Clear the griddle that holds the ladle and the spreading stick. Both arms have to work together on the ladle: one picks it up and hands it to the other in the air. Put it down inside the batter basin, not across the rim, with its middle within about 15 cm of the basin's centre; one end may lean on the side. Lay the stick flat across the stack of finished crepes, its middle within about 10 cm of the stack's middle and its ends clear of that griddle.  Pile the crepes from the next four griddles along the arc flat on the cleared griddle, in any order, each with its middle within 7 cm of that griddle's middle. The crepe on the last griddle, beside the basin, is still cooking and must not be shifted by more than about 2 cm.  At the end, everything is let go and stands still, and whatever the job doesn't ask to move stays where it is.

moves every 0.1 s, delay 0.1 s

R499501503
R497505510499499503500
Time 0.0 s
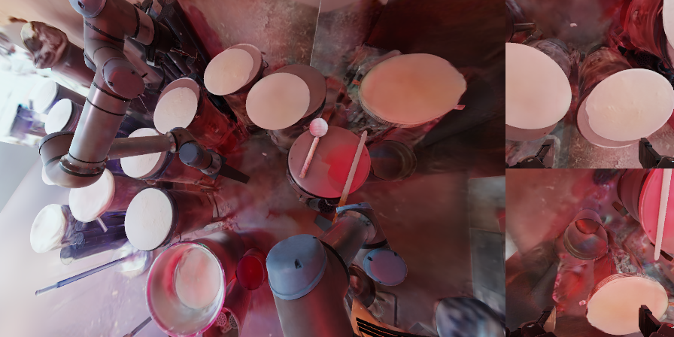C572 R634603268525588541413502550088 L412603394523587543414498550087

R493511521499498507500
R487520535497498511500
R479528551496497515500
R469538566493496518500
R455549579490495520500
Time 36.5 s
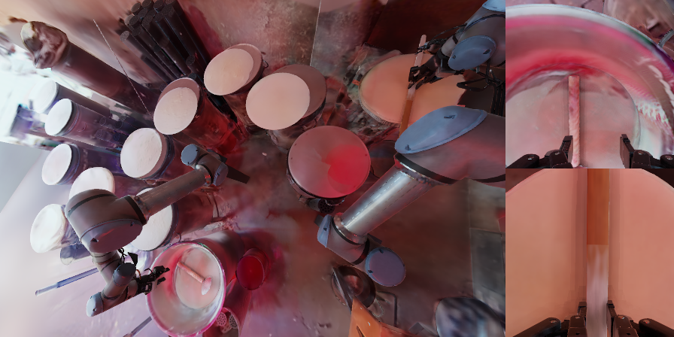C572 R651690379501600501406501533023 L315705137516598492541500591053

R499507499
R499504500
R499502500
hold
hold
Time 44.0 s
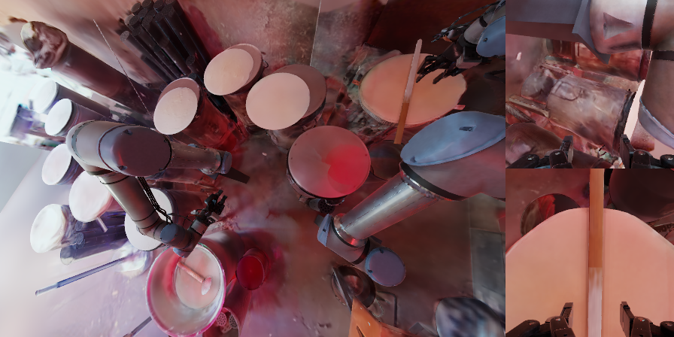C572 R648670371500600501406500533053 L418684257539543581494413549053

L601506565516491494500
L607506583518490495500
L582504569515492497500
L580504582516492499500
L575504594517492502500
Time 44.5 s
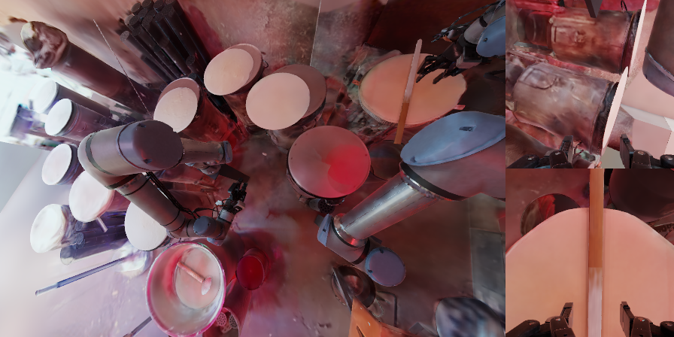C572 R648670371500600501406500533053 L447686277533528590485407534053

L574505611519491504500
L556504591516493504500
L548505599516492506500
L539506603515492508500
L533507610515491510500
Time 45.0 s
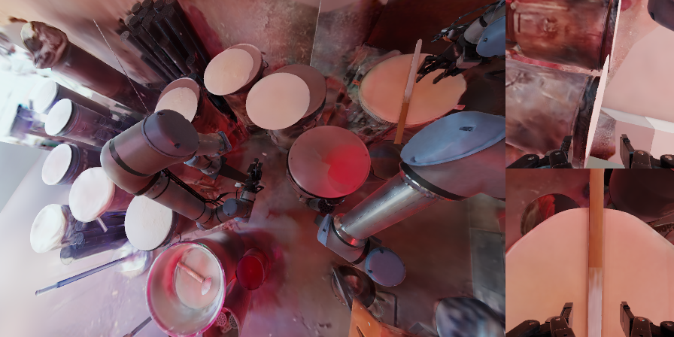C572 R648670371500600501406500533053 L466687306525512596486402516053

L525508611514492511500
L516508603512492511500
L509508587510494510500
L504506565507495508500
L501505542505497506500
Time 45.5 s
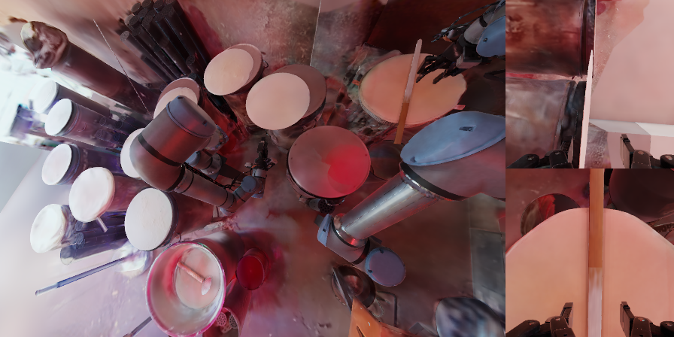C572 R648670371500600501406500533053 L473689336516502599496400503053

L500503525503498504500
L500502513
L500501506
L500500503
hold
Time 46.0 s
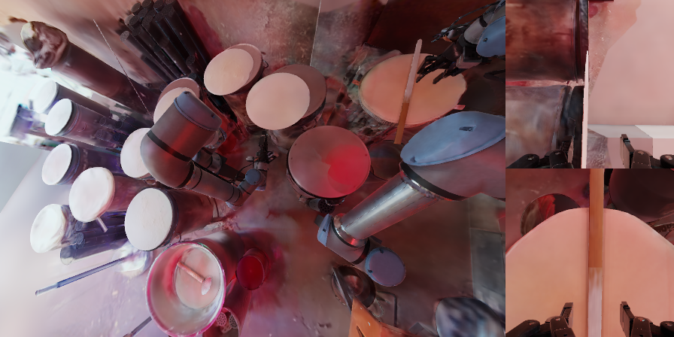C572 R648670371500600501406500533053 L473690342514500599499400500053

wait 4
L504504511
L511510533
L514513544
L512512539
L508508528
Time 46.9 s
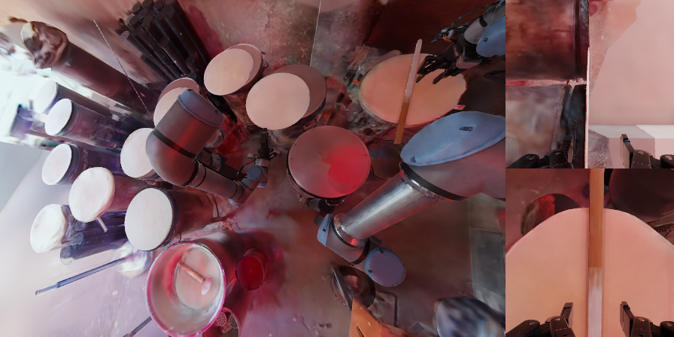C572 R648670371500600501406500533053 L475692349514500599500400500053

L504505516
L502502508
L501501503
hold
hold
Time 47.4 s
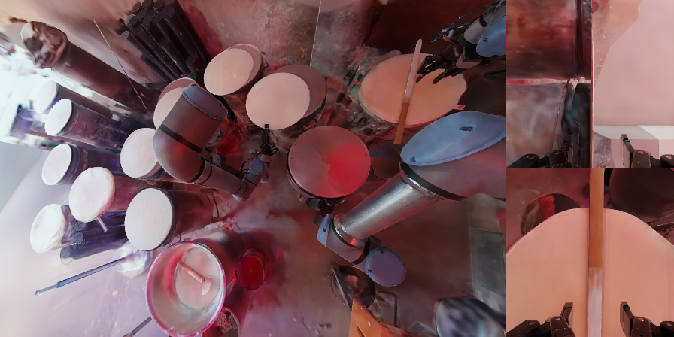C572 R648670371500600501406500533053 L476693353514500599500400500053

hold
hold
L500500500500500499460
L500500500500500500460
L500500500500500500460
hold
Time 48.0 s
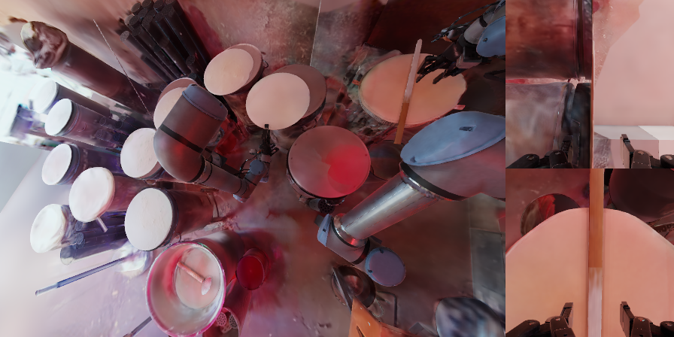C572 R648670371500600501406500533053 L476693353514500599499400500039

L500500500500500500461
L500499500500500500476
L500493500500500500488
L500486500500500500488
L500472500
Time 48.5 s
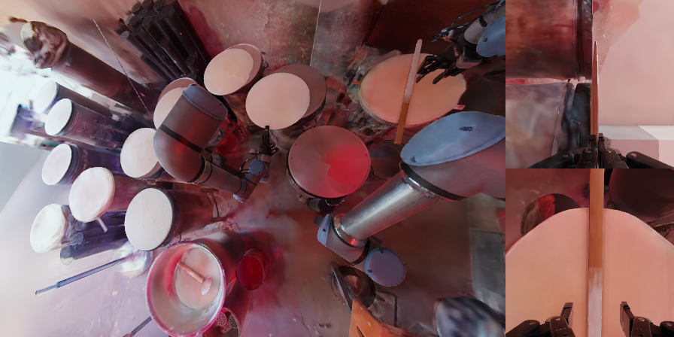C572 R648670371500600501406500533053 L476692353514500599499400500002

L500461500
L500452500
L500447500
L500458500
L499470500
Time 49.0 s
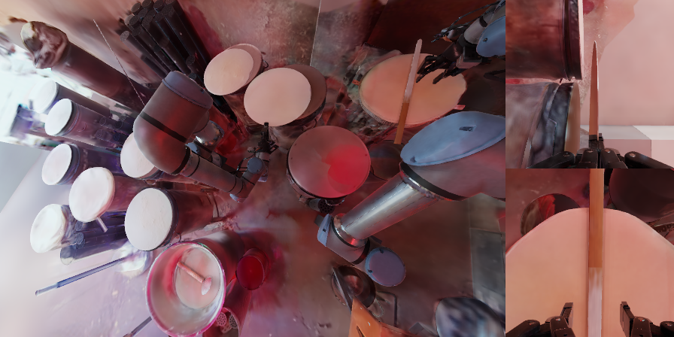C572 R648670371500600501406500533053 L476680353514500599499400500001

L499483500
L500491500
L500495500
L500497500
hold
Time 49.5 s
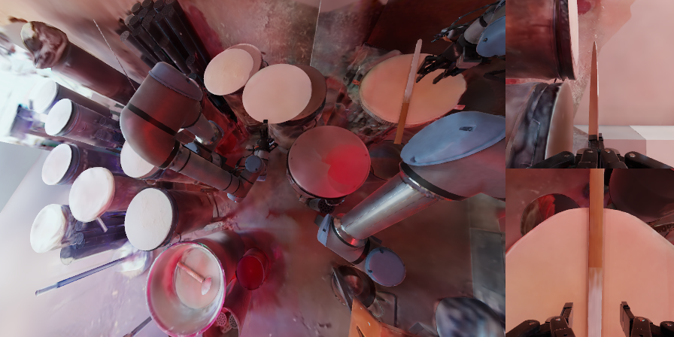C572 R648670371500600501406500533053 L476676353514500599499400500001

hold
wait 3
L508501491500502500500
L528500467500506500499
L555500431500512500499
L580500388500518500499
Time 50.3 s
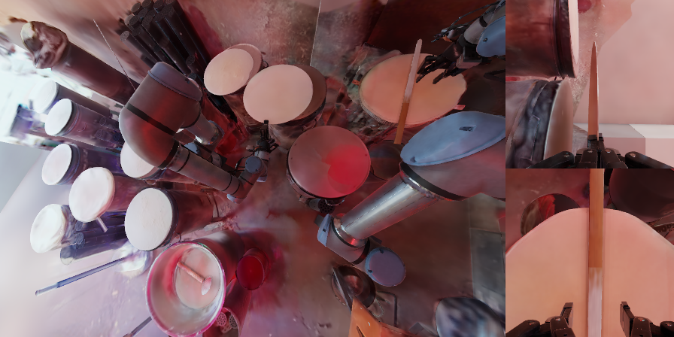C572 R648670371500600501406500533053 L480675349517500599499400500001

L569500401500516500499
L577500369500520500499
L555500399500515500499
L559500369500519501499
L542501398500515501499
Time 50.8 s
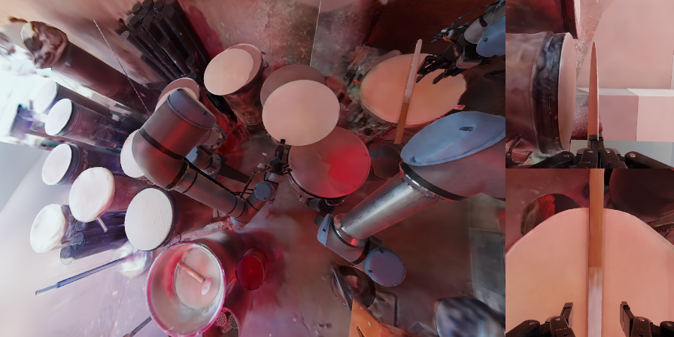C572 R648670371500600501406500533053 L501675315534500594498400501000

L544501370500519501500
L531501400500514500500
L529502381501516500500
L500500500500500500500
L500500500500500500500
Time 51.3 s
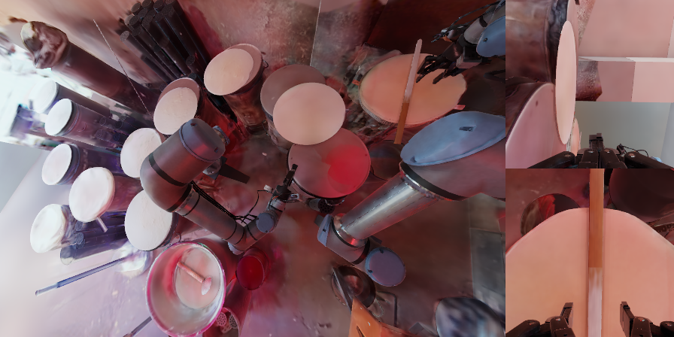C572 R648670371500600501406500533053 L512675282549500587499400501000

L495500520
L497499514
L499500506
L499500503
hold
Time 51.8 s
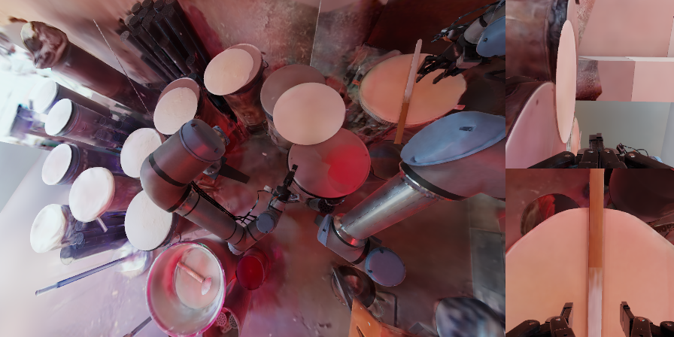C572 R648670371500600501406500533053 L511675287547501588499400501000

hold
hold
L500500501500500500540
L500499500500500500540
L500499500500500500540
L500499500500500500540
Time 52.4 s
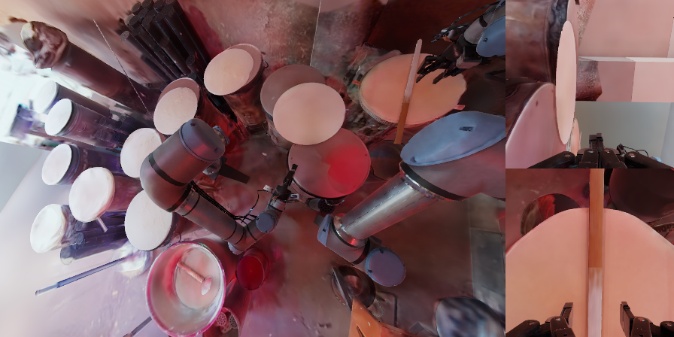C572 R648670371500600501406500533053 L511675288547501588499400501013

L500499500500500500539
L500499500500500500524
L500500500500500500512
L500500500500500500512
hold
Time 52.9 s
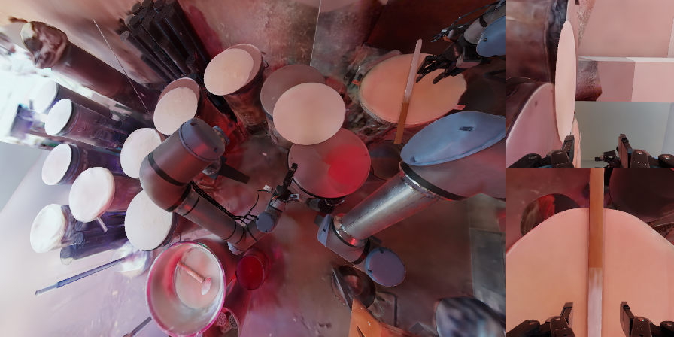C572 R648670371500600501406500533053 L511675288547501588499400501053

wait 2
L498499505499502500500
L493496518498506498500
L486493534496511496500
L479491549495516495500
L474491556494518494500
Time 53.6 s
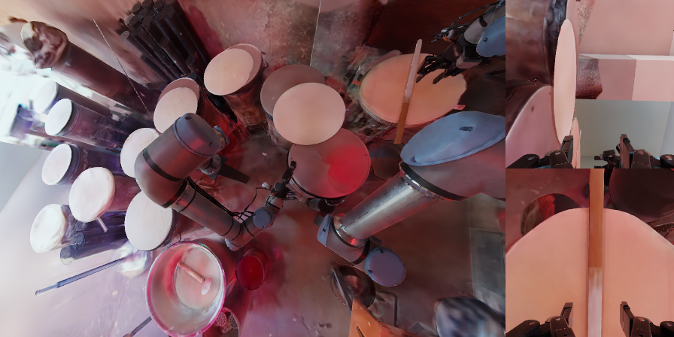C572 R648670371500600501406500533053 L509673293552502586498400503053

L476493550495517494500
L482496536496512496500
L489498522497508497500
L494499511498504499500
L497500505
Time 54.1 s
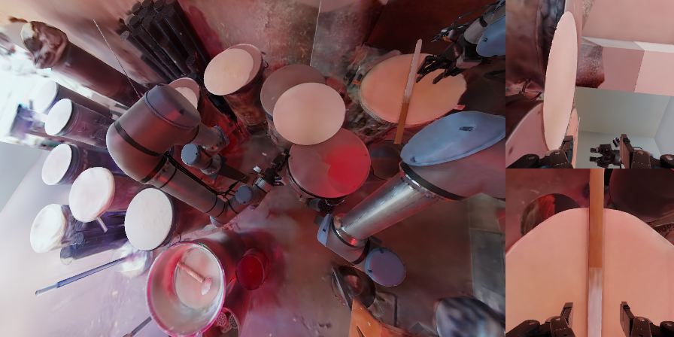C572 R648670371500600501406500533053 L503672305563503578494401508053

L499500502
hold
hold
hold
hold
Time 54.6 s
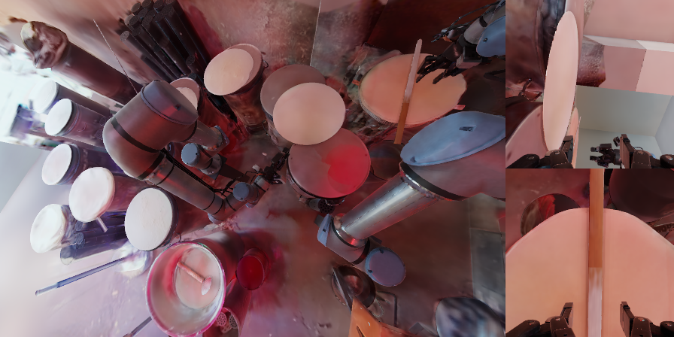C572 R648670371500600501406500533053 L503672306564503577494401509053

hold
L500503501501503500500
L499511507503511500500
L497521514505522501500
L491529520506533502500
L483532523507540502500
L477530522507541503500
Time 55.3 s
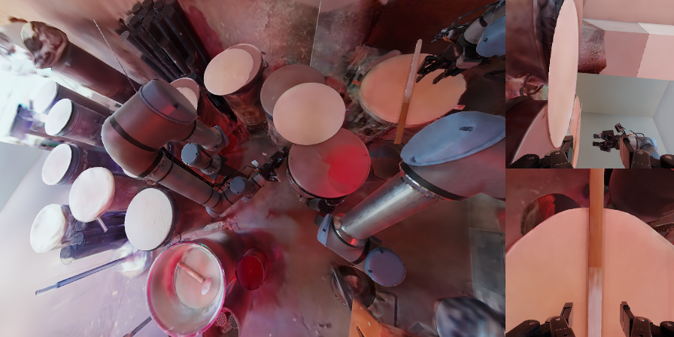C572 R648670371500600501406500533053 L502677309578501563496400506053

L476523517506535503500
L481515511504524502500
L487508506502515502500
L493504503501507501500
L496502502500503500500
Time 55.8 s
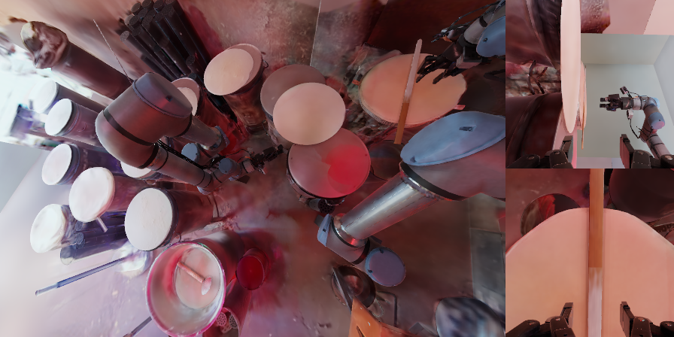C572 R648670371500600501406500533053 L497682313592500538500400501053

L498501501
hold
hold
hold
hold
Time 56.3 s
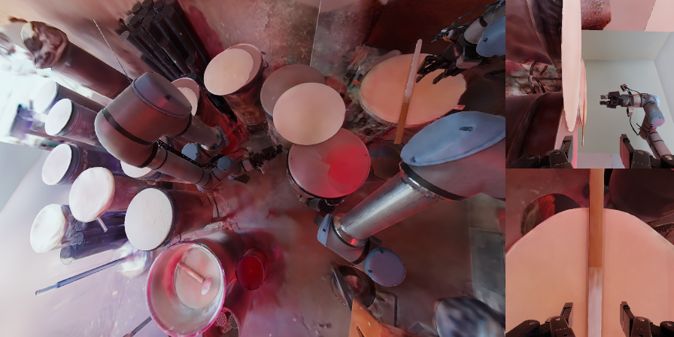C572 R648670371500600501406500533053 L496683313593500537499400502053

hold
L503502504
L509507513
L516515526
L522523541
L524529552
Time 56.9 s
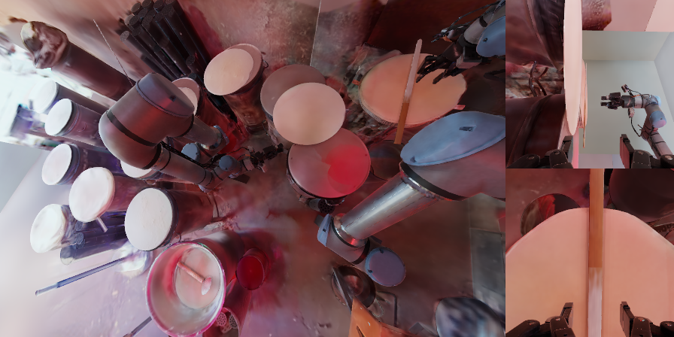C572 R648670371500600501406500533053 L499685317593500537500400501053

L521530555
L516526548
L510519535
L505511522
L503506512
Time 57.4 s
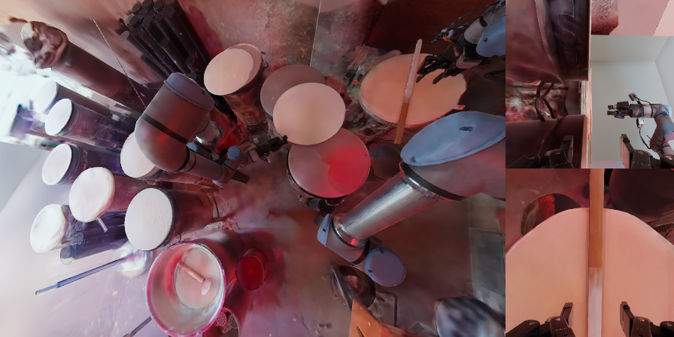C572 R648670371500600501406500533053 L504693331593500537500400501053

L502503505
L501501502
hold
hold
hold
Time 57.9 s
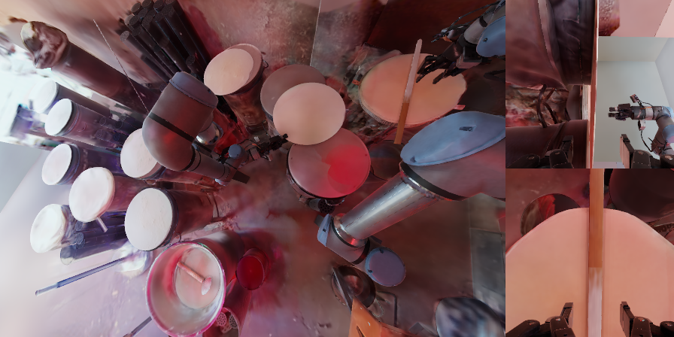C572 R648670371500600501406500533053 L504693332593500537500400502053

hold
L500500500500500500460
L500499500501500500460
L500499500501500500460
hold
L500499500500500500461
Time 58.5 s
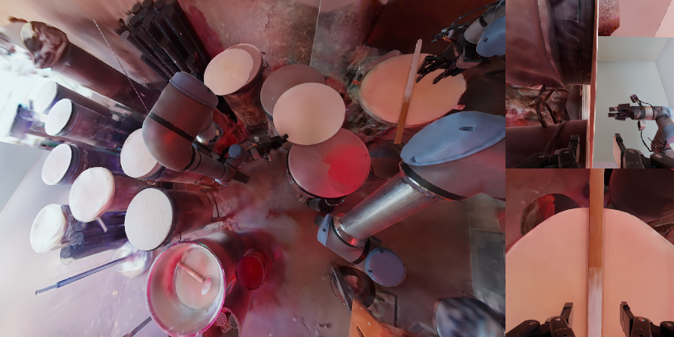C572 R648670371500600501406500533053 L504693332593500537499400501024

L500500500500500501476
L500493500500500501488
L500486500500500500488
L500473500
L500461500
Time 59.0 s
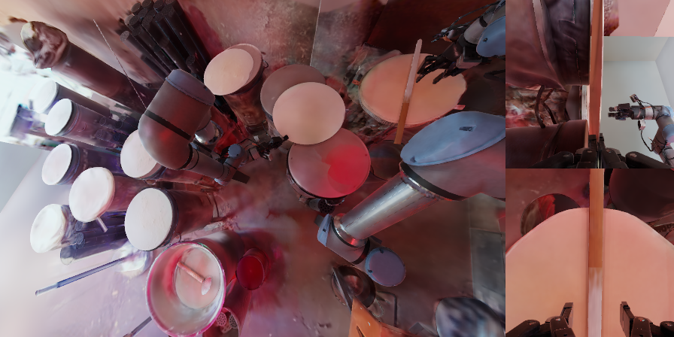C572 R648670371500600501406500533053 L504691332593500537500400501001

L500453500
L500447500
L500458500
L500471500
L500483500
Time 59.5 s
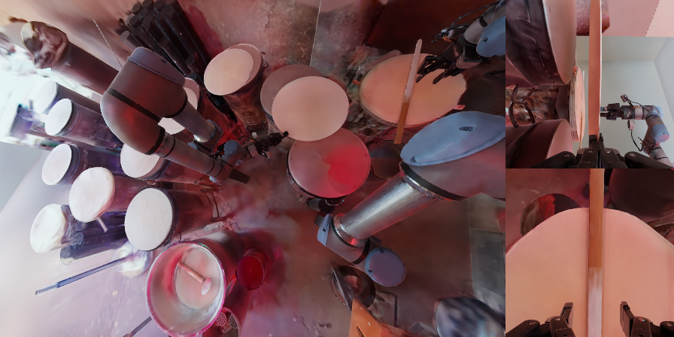C572 R648670371500600501406500533053 L504678332593500537500400501001

L500492500
L500496500
L500498500
hold
hold
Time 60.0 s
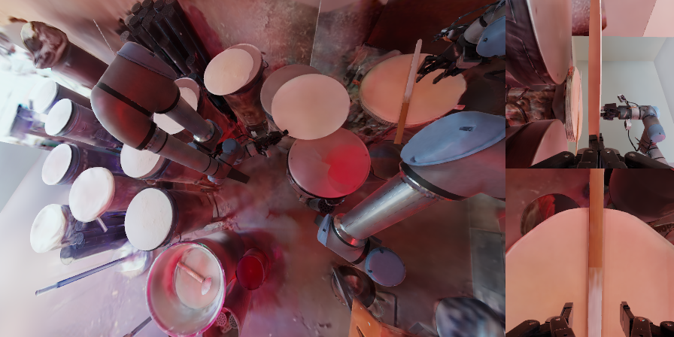C572 R648670371500600501406500533053 L504676332593500537500400501001

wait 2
L504503487500503500500
L512508452500509500500
L518517405500518500500
L518525358500526501500
L513522377500522501500
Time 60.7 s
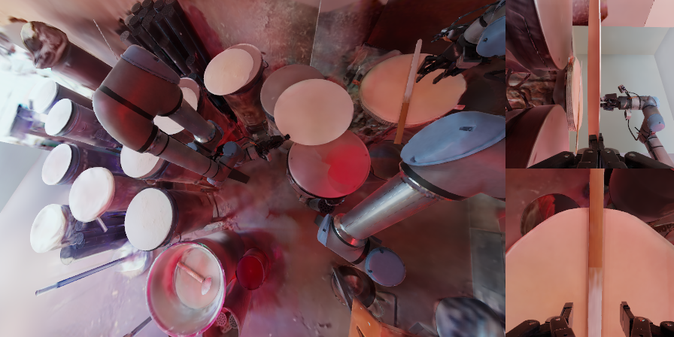C572 R648670371500600501406500533053 L507678318596500529500400501001

L503526360500525501500
L498519397500518500500
L490521393500519500500
L488518409500516500500
L489514433500512500500
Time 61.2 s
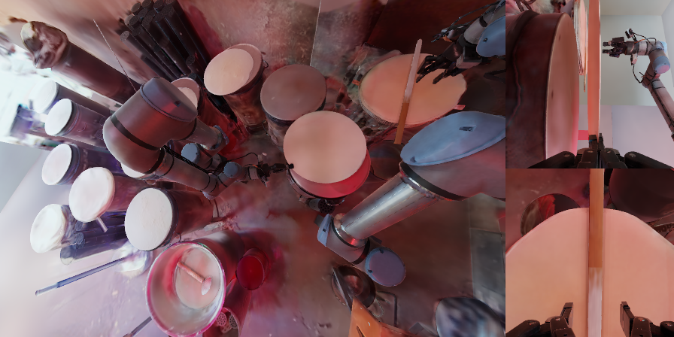C572 R648670371500600501406500533053 L508684282600500507500400501001

L492509457500508500500
L495505477500504500500
L497503489
L498502495
L499501498
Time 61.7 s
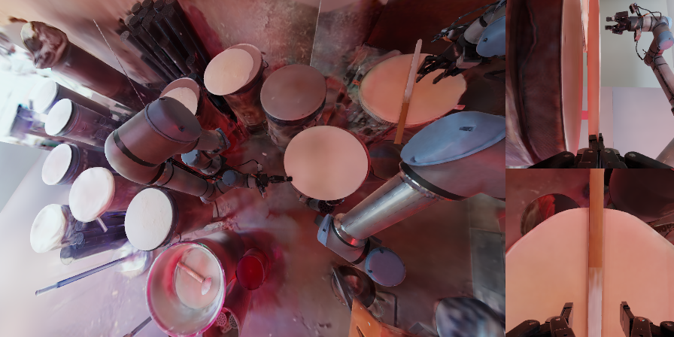C572 R648670371500600501406500533053 L506686271600500500500400501001

hold
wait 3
L500508500
L500523500
L500530500
L500526500
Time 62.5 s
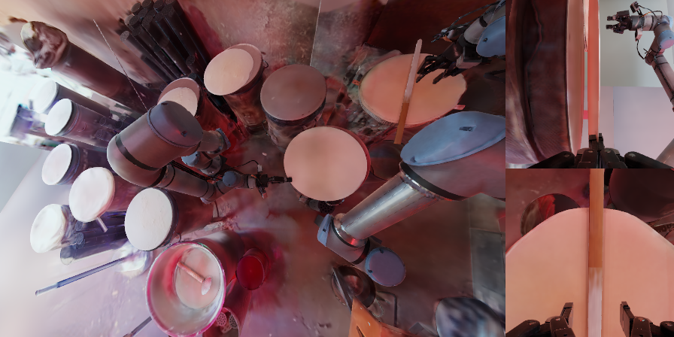C572 R648670371500600501406500533053 L506690271600500500500400501001

L500518500
L500510500
L500505500
L500502500
hold
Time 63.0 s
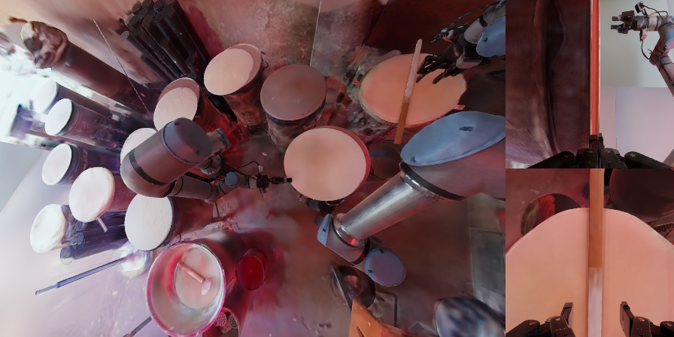C572 R648670371500600501406500533053 L506694271600500500500400501001

hold
L500500500500500500540
L500500500500500500540
L500500500500500500540
L500500500500500500540
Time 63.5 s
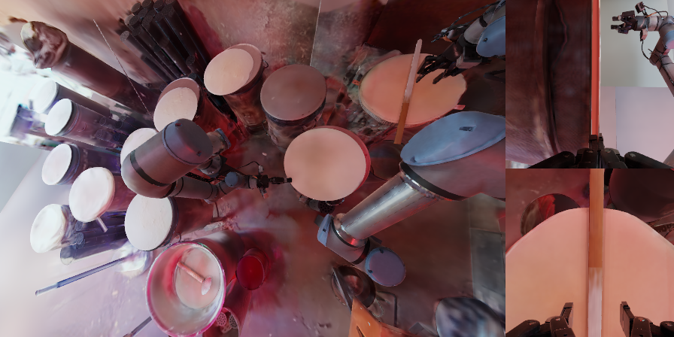C572 R648670371500600501406500533053 L506694271600500500500400501014

L500500500500500500538
L500500500500500500524
L500500500500500500512
L500500500500500500512
hold
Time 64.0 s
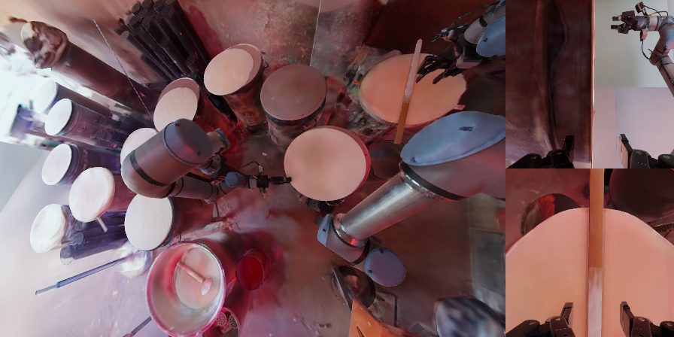C572 R648670371500600501406500533053 L506694271600500500500400501053

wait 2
L490493498499501501500
L472481496495503502500
L463475496494504503500
L467478497494504502500
L476484499496503501500
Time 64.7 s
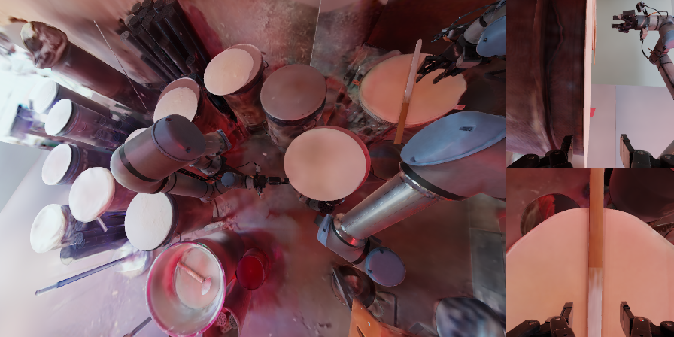C572 R648670371500600501406500533053 L500690270600502498502400505053

L487491500497502501500
L493495501
L497498501
L498499501
L499499500
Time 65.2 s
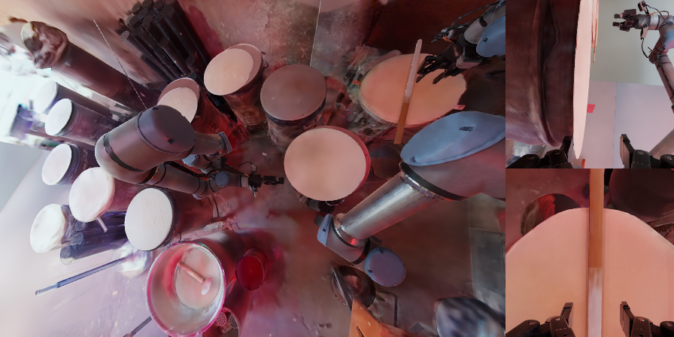C572 R648670371500600501406500533053 L496688270600503496503400507053

hold
hold
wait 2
L498494514503497500500
L490481546509493501500
L481471578514488501500
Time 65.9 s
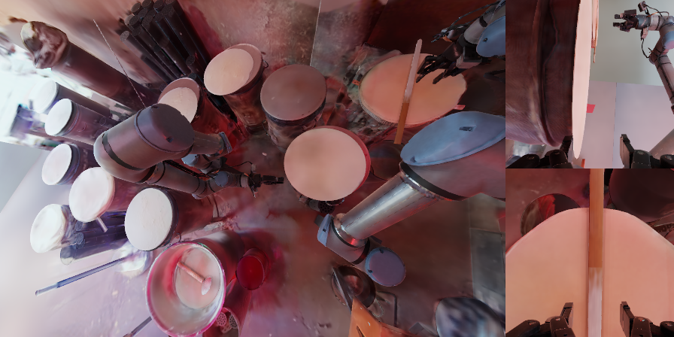C572 R648670371500600501406500533053 L496687272600503497503400506053

L478470587516487502500
L481477571513490501500
L487486548509493501500
L492493527505496501500
L496497513502498500500
